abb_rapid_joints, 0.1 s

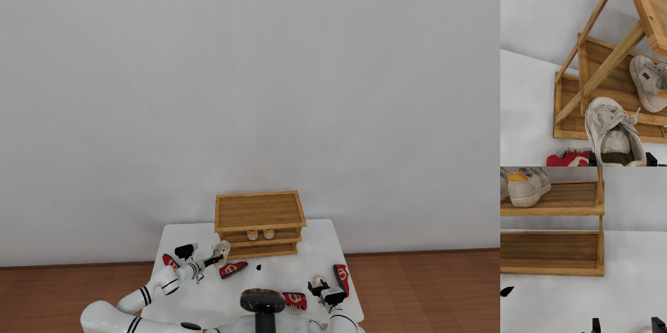R joints -44 78 -125 -119 -53 7 90, 243 -306 147, 79 13 -60, 15 -99 -1, 61. L joints -22 -35 122 131 -67 -32 -72, 349 192 290, 53 -39 -75, -4 -90 44, 56. Camera -85 46 1366, 70 -4 -72, -6 -100 -1
T_ROB_R: MoveAbsJ [-44.1,77.6,-124.6,-119.1,-52.7,7.0,90.2], vmax, fine, tool0;
T_ROB_R: g_MoveTo 61.2;
T_ROB_L: MoveAbsJ [-22.0,-35.2,121.6,130.9,-67.4,-32.2,-71.6], vmax, fine, tool0;
T_ROB_L: g_MoveTo 55.6;

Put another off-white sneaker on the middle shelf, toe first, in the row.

T_ROB_R: MoveAbsJ [-59.3,91.2,-105.1,-105.7,-54.8,-24.0,82.4], vmax, fine, tool0;
T_ROB_R: g_MoveTo 62.0;
T_ROB_L: MoveAbsJ [-39.1,-50.2,125.0,129.3,-53.3,-51.3,-82.3], vmax, fine, tool0;
T_ROB_L: g_MoveTo 14.8;
